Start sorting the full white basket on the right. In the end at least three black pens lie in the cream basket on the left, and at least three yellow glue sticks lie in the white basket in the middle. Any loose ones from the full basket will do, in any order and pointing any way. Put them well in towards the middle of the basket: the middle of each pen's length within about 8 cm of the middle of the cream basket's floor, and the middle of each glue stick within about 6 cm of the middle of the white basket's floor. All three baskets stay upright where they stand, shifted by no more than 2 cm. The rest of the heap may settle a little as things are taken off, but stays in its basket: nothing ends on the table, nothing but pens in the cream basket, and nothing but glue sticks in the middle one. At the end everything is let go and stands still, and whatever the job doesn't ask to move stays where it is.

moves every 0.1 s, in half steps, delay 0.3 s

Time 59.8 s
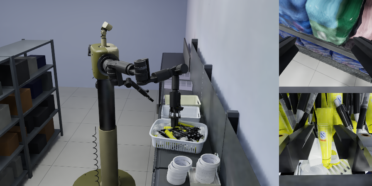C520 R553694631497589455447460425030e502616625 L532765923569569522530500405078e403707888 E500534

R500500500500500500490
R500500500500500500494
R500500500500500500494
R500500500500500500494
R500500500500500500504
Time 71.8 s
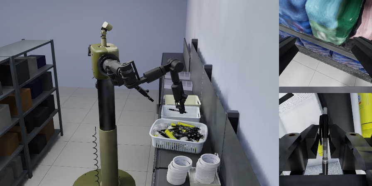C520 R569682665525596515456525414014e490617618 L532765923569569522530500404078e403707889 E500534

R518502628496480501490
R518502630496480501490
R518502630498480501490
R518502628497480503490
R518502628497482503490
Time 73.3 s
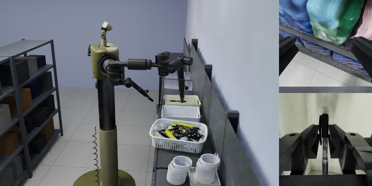C520 R582701751513598517496518402014e537618676 L532765924569569522530500405078e403707888 E500534

R500512500500500500514
R500504500500500500508
R500500500500500500506
hold
hold
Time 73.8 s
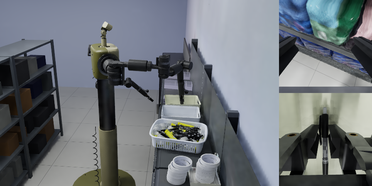C520 R582707751513598517496517402018e537621675 L532765924569569522530500405078e403707888 E500534

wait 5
R500482500
R502464501
R499436496
R497410489
R489404459501504502500
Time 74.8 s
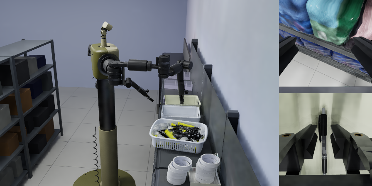C520 R582706751513598516496517401021e537620675 L532765924569569522530500405078e403707888 E500534

R483410430500508506500
R477440403498514508500
R472468385497518510500
R470482378497518510500
R470488378497516510500
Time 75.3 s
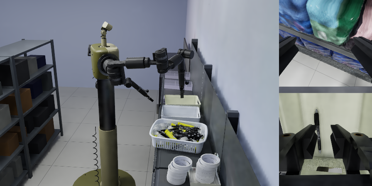C520 R579684740510598516491517402021e534611667 L532765924569569522530500405078e403707888 E500534

R470490376499516510512
R470492376499518510512
R470490376497518510509
R468490378497516510500
R467490380497516510500
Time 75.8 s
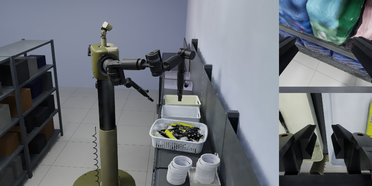C520 R570680707503599512474513404027e523609646 L532765924569569522530500405078e403707888 E500534

R468490378497518510500
R469492380498516508500
R468492378500516508500
R468490378499518510500
R468490378497518510500
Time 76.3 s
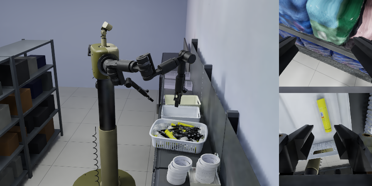C520 R561677675496599510460507409032e509611631 L532765924569569522530500405078e403707888 E500534

R469492380497518510500
R469492380497518510500
R468490378497518510500
R467490380497518510500
R469496388497518510500
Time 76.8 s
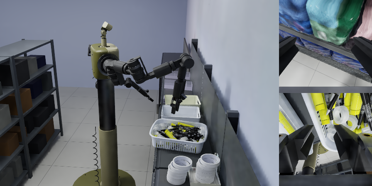C520 R553675642488599509446501416032e499612623 L532765924569569522530500405078e403707888 E500534

R472502398497516510500
R475524430498512506500
R478544460499508504500
R484540483
R492528498
